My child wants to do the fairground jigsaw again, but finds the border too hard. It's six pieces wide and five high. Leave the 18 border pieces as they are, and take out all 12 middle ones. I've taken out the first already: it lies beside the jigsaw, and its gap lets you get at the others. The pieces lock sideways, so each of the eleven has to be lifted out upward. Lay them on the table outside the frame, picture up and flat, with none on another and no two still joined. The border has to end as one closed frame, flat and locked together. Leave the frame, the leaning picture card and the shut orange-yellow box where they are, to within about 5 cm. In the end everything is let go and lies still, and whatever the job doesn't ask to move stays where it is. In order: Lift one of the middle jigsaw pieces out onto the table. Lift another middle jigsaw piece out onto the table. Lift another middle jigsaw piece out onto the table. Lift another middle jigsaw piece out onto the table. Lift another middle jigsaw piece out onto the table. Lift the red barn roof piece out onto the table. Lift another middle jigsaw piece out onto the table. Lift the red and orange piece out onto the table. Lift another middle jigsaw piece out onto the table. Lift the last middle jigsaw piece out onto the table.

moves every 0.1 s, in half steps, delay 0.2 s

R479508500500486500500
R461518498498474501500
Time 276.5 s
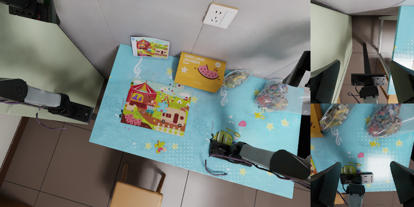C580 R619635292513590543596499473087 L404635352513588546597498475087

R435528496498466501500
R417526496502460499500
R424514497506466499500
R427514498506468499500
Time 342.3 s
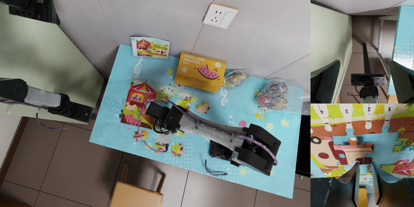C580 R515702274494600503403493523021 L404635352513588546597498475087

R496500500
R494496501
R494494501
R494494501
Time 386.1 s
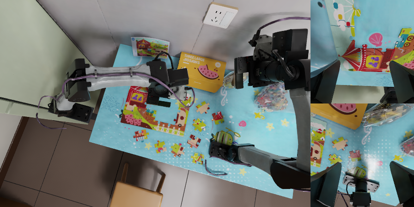C580 R586650300495592538599500512086 L499693299507600499480500402087

R574456490504514498500 L489506501502502508500
R569460489504514498500 L489506501502502508500
R570460483504514500500 L489506501502502508500
R568462480504514500500 L489506501502502508500
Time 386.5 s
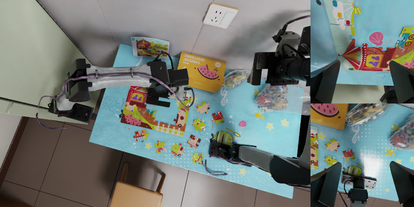C580 R598644300500592540600500500086 L498693299506600499480500402087

R564462480504512498500 L489506501502502508500
R555466480504512498500 L488506499502502508500
R543470482504508498500 L490506498501502506500
R536476483504508498500 L491506500501502506500
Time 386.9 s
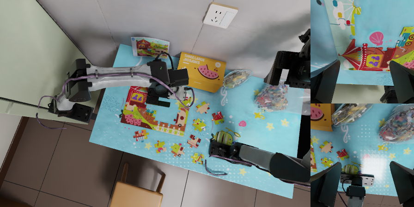C580 R610640296505591541599500487086 L498693299505600500480501402087

R532476488504506498500 L493504499501502506500
R525478491504504498500 L493504499
R522480495504506498500 L493504499
R520482494505506497500 L493506499
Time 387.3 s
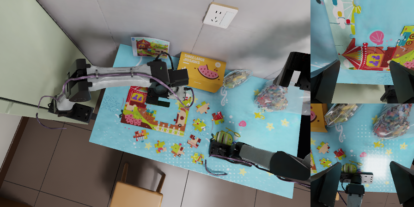C580 R614638294508591541598500481086 L498693299505600500480501402087

R520482494505508497500 L495506498
R522480495505510497500 L495504498
R521478493505512497500 L496502497
R516480496505510497500 L496502497
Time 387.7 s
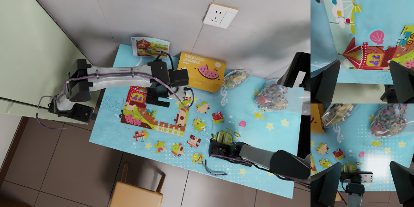C580 R617637292509591541597500478086 L498694299504600500480501402087

R511484499505508497500 L497502499
R509486500503504496500 L496502497
R509486500503504496500 L497502499
R509486500504504495500 L496502500
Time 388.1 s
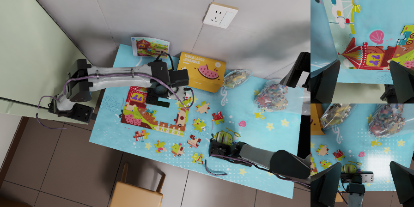C580 R617637292510591541597501475086 L498694299504600500480501402087

R509486500504504495500 L496504497
R510486502504504495500 L495504498
R510486502504504495500 L495504498
R510486502504504495500 L495504498
R510486502504504495500 L496504500
R510486502504502495500 L495504498
R509486500504502495500 L495504498
R507488501 L495504498
R506492499 L495504498
R506492499 L496504500
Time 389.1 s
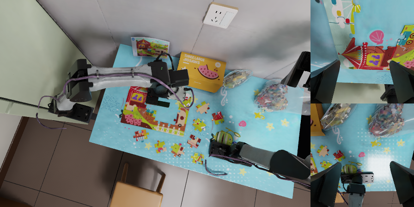C580 R618636292511590542597501474086 L498694299504600500480501402087

R504492500 L496504500
R504492500 L495504498
R504494500 L495504498
R504492500 L496504500
R504494500 L496504500
R504492500 L496504500
R504494500 L496504500
R504492500 L497504499
R504492500 L497514499498500501460
R504492500 L500524500500500500460
R504492500 L502532499499500498460
R504492500 L504538500499500498477
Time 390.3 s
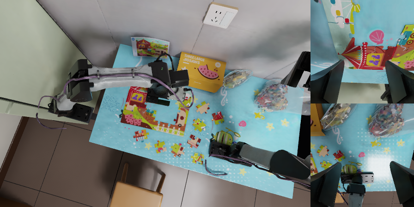C580 R618636292511590542597500474086 L497695299502600500479500402045

R504494500 L507530501501500497484
R504498498 L509528500500500496495
L507528501
L504530500
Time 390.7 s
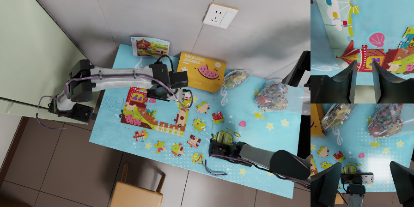C580 R618635292511589543597500474086 L497698299502600500479500402026

L506530499
L506530499
L506530499
L506524499
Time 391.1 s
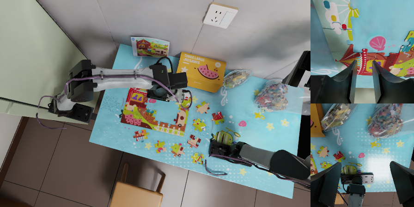C580 R618635292512589543596500474086 L497701299502600500479500402026

L506520499
L504516500
L504514500
L502514499
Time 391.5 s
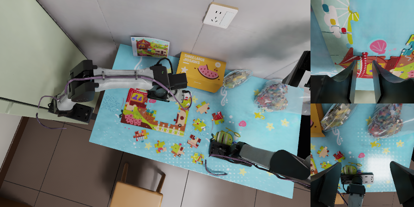C580 R618635292512589543596500474086 L497702299503600500479501402026

L502514499
L502514499
L502514499
L502514499
L502510499
L504506498
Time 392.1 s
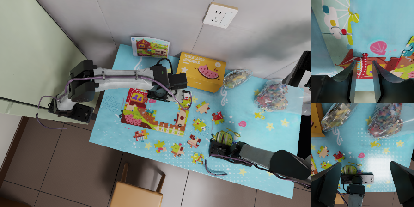C580 R618635292512589543596500474086 L497703299503600500479501402026

hold
hold
hold
hold
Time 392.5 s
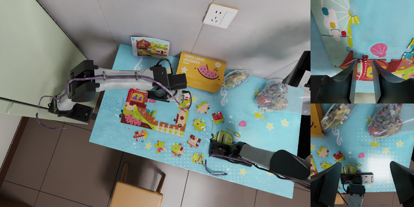C580 R618635292512589543596500474086 L498703299504600500479501402026

L497510499499500503500
L497514499
L496518497498500505500
L496518497
L496516497498500505500
L497510499
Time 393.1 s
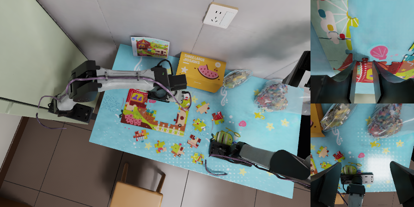C580 R618635292512589543596500474086 L497706299501600500479500402026

L497508499
L499506498
L499504498
L499504498
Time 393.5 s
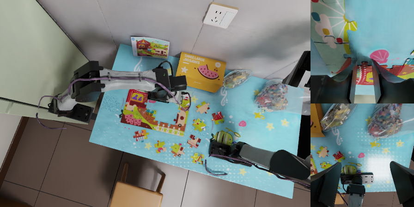C580 R618635292512589543596500474086 L496708299500600500479499402026

L499504498
L499504498
L499504498
L499504498
L499504498
L499504498
L499504498
L499504498
L499504498
L499504498
L497504499
L500500500500500500482
L501496502500500500482
L503490505501500497489
L506484506502498495500
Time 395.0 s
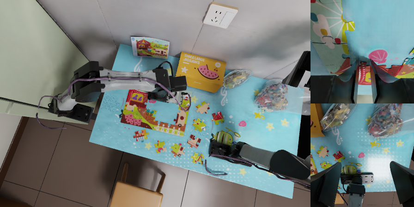C580 R618635292512590543596500474086 L496708298499600499479499402011

L508476507503500492500
L510470506502500490500
L511460508502498487500
L514452509503498485500
L515442508504500482500
L518434509504500482500
L518426509505498479500
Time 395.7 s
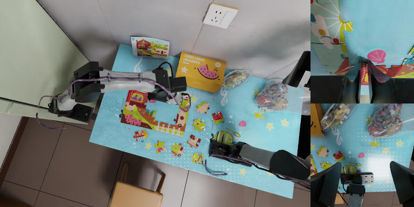C580 R618635292512590543596500474086 L496708298500600499479499402011

L518422509505498479500
L515436508504498482500
L511452508502498487500
L507468510503498492500
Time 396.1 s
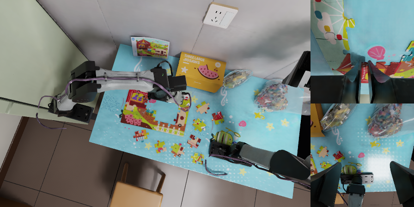C580 R618635292512590543596500474086 L498704298504600500479501402011

L506474508502498495500
L504480507
L504486507501498497500
L503488505
L503488505
L503488505
L503488505
L503488505
L503486505
L503488505
L503488505
L503488505
L503488505
L503488505
L503488505
L503488505
L502488504
L490470507502484499500
L479452511500470500500
L457448518501456502500
L441446522500448500500
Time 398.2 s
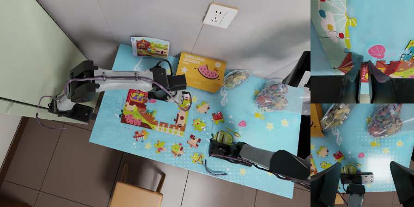C580 R618635292512590543596500474086 L497704298504600500482500402011

L428452522502446499500
L417468519501444502500
L420482520501444502500
L427488520500444500500
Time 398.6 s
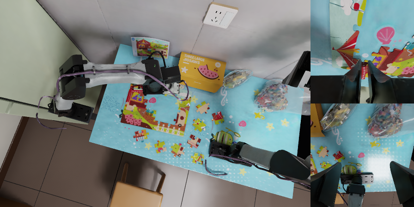C580 R618635292512590543596500474086 L487698302502600500507500400011

L432488522501444497500
L437486522502444495500
L437484522503446494500
L437486522502446495500
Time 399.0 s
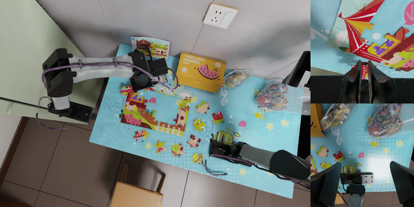C580 R618635292512590543596500474086 L474698306498600499534500406011

L440492520502446495500
L444498518502446495500
L459510513502448495500
L472518508502450495500
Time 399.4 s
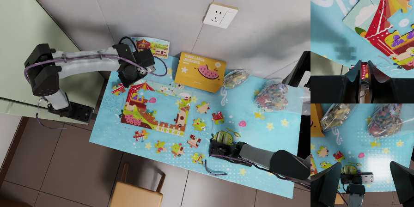C580 R618635292512590543596500474086 L463698309498600499557500418011

L490526503502464495500
L500526500502478495500
L509520500503488492500
L509516500503494494500
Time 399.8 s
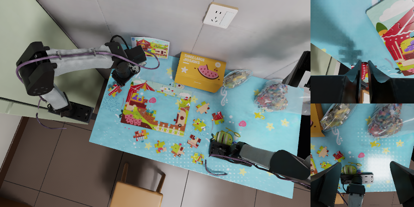C580 R618635292512590543596500474086 L459702310498600499572501430011

L504518498502496495500
L501520497
L500522496
L501522497
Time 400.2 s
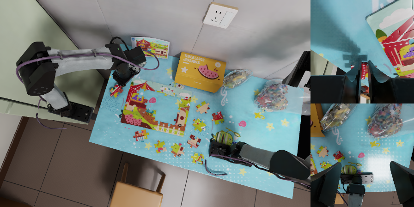C580 R618635292512590543596500474086 L460704311500600500573500431011

L501520497
L498516496
L497514495
L494514494
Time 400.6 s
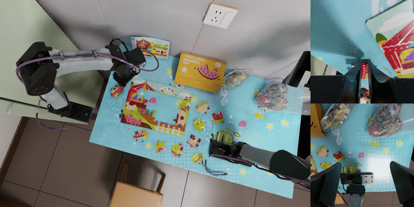C580 R618635292512590543596500474086 L460705311502600501573499431011

L494514494
L494512494
L494512494
L494512494
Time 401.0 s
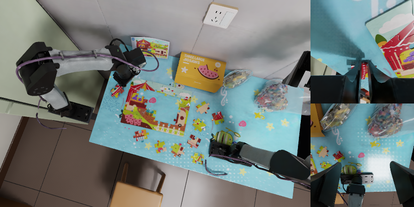C580 R618635292512590543596500474086 L460705311502600501573499431011

L494512494
L494512494
L494512494
L494510494
L495508496
L498504496
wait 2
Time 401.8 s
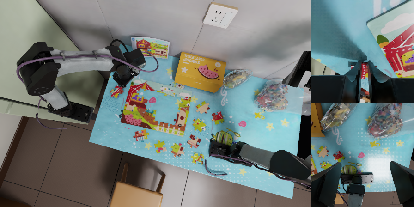C580 R618635292512590543596500474086 L460706310501600500573500432011

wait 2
L502498499500500500517
L503496501499500498517
L509476504504500491512
L514456506508500485500
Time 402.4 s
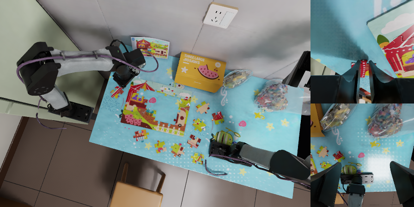C580 R618635292512590543596500474086 L460706310501600500573500432027

L533442498506484486500
L553428488504470486500
L575436474502462490500
L587446463499460494500
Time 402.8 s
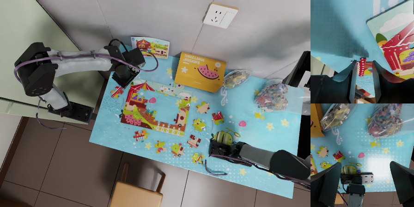C580 R618635292512590543596500474086 L462703311504600502578498437027

L577468457497462499500
L567486456494460506500
L560490459494460506500
L558488465495464503500
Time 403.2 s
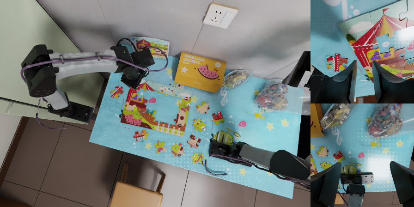C580 R618635292512590543596500474086 L476699305507600503587495451027

L543486475496472502500
L534492480496472502500
L529496482496470502500
L528498481496472502500
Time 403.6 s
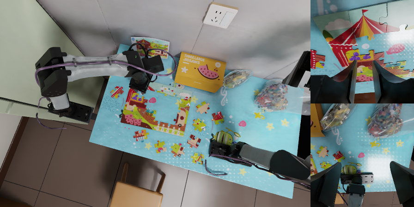C580 R618635292512590543596500474086 L483699301505600502594496465027

L521500484497480499500
L515500490497488499500
L512502493
L511508494
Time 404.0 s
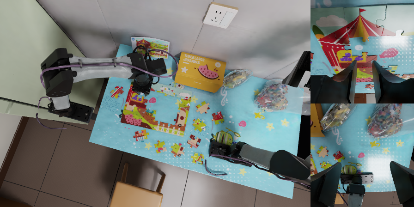C580 R618635292512590543596500474086 L485701300504600501597497477027

L512512496
L510512497
L507510496
L504506495
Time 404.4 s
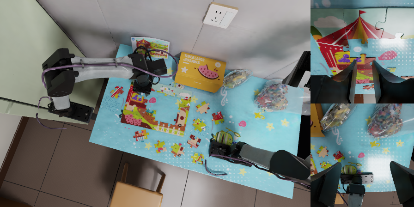C580 R618635292512590543596500474086 L486703300504600501598497478027

L503504494
L503502494
L502502495
L502502495
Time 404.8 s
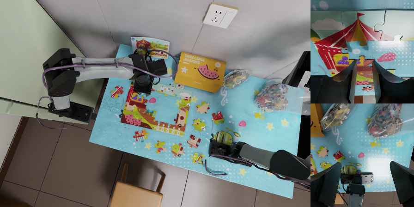C580 R618635292512590543596500474086 L487704300504600501598496478027

L502502495
L502502495
L502502495
L502502495
L502502495
L502500495
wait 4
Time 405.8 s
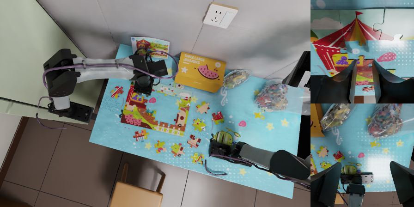C580 R618635292512590543596500474086 L487704299504600501597496478027

L497506499501500502500
L495512498500500504500
L493516499
L493514499
L493514499498500505500
L496514500
L496514500
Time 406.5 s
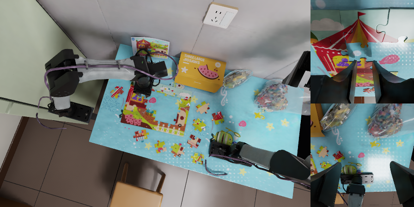C580 R618635292512590543596500474086 L486706299502600500597498477027

L498508501499500503500
L498504501
hold
hold
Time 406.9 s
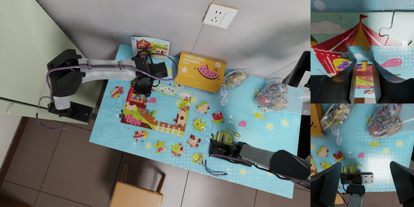C580 R618635292512590543596500474086 L485708299500600500597500477027

hold
hold
L501498502501500502481
L501496502500500500481
L502492504502500499489
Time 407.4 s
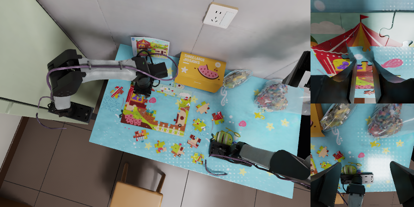C580 R618635292512590543596500474086 L485708298500600500597499477019

L502486504
L505480504503500496500
L507472505503500494500
L507466505504500491500
L510458506505500488500
L513450507506500486500
L513440507507500483500
L515434508506500481500
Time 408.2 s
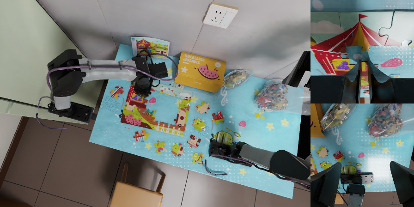C580 R618635292512590543596500474086 L486707298502600500597498477011

L515434508506500481500
L509454504505500488500
L505470504503500494500
L503480505
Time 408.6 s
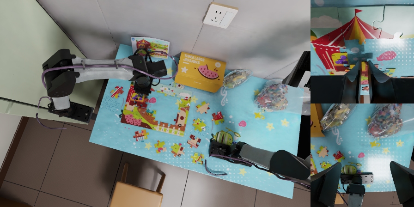C580 R618635292512590543596500474086 L487703299506600501597495477011

L502484504501500497500
L501490502502500499500
L499496503501500502500
L499496503
L499496503
L499494503
L499494503
L499494503
L499494503
L499494503
L499494503
L499494503
L502494504
L502496504
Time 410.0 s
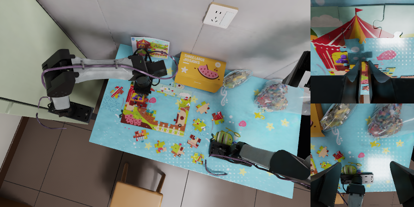C580 R618635292512590543596500474086 L486703299505600501597495477011

L502498504
hold
hold
L480480497
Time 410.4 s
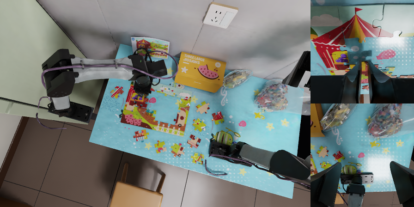C580 R618635292512590543596500474086 L487703299505600501597495477011

L462464493
L433462485501500502500
L410460480
L413468480501500502500
L413478480
L413488480
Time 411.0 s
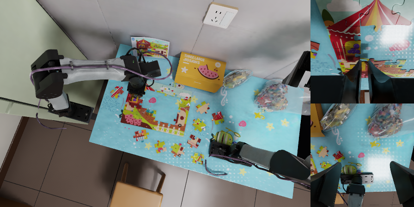C580 R618635292512590543596500474086 L476699295503600500597497477011

L413492480
L416492483501500497500
L423496486
L433500488
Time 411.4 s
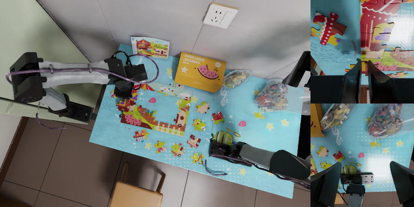C580 R618635292512590543596500474086 L461698291500600499597500478011

L446510492503500496500
L459518495
L472520499
L486522503503502494500
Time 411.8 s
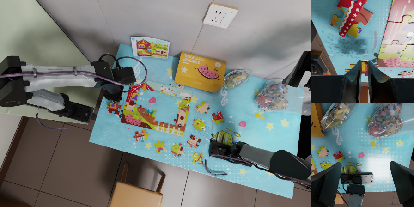C580 R618635292512590543596500474086 L453699289498600498598502478011

L502522508504502491500
L505524509504502491500
L502522508503502494500
L499522507503502494500
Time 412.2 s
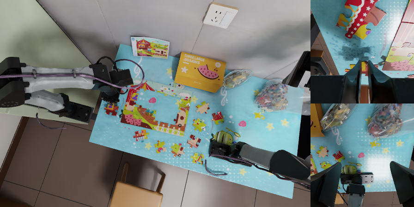C580 R618635292512590543596500474086 L451702288498600498598501478011

L498526505
L494530506
L497530506
L497526506
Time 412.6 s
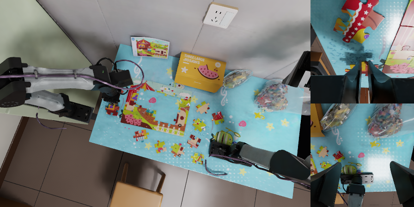C580 R618635292512590543596500474086 L451704288500600499598500478011

L498518505
L497514506
L497512506
L494512506
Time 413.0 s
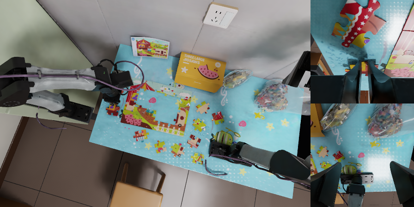C580 R618635292512590543596500474086 L452706288500600499598500478011

L494512506
L493510504
L493510504
L493510504
L491510505
L491510505
L494508506
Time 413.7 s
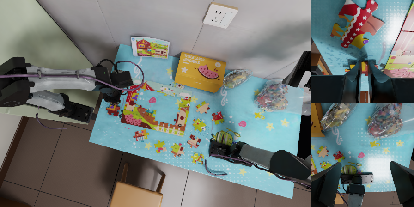C580 R618635292512590543596500474086 L451706288500600499597500478011

L498506505
L498506505
L498506505
L496506505
L496506505
L496504505
